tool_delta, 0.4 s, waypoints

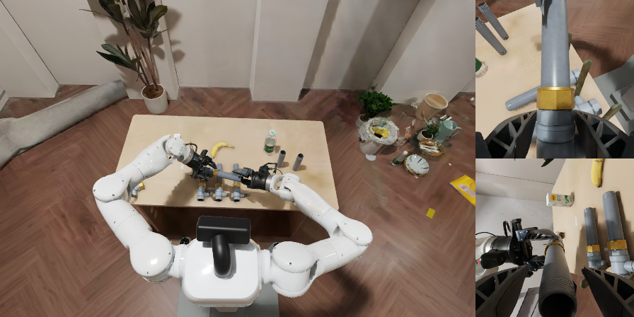R 17 1075 581, -88 29 38, 28 96 -7, 60. L -97 1112 624, 65 75 -8, -34 19 -92, 40. Camera 1273, 2 84 54, 100 -2 0

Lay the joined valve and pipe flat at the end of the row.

R498501500500499424460 L500500500500500500482
